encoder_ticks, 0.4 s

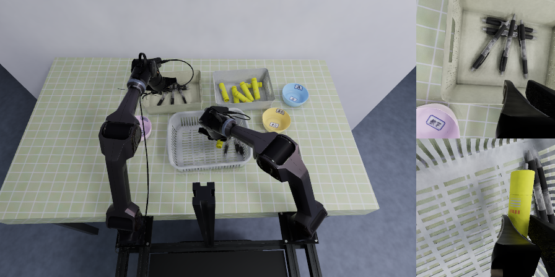R joints 46 123 -94 -16 67 66, 332 -23 49, 18 -23 -96, -24 -95 18, 23. L joints -9 121 -114 -4 64 -18, 516 214 128, 34 -7 -94, 15 -98 12, 21. Camera -138 14 894, 48 2 -87, 0 -100 -2
2567,3451,980,1870,2812,2795,23,1947,3421,745,2002,2772,1846,21

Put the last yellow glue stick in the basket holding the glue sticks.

2531,3339,979,1956,2814,2716,13,1947,3421,745,2002,2772,1846,22
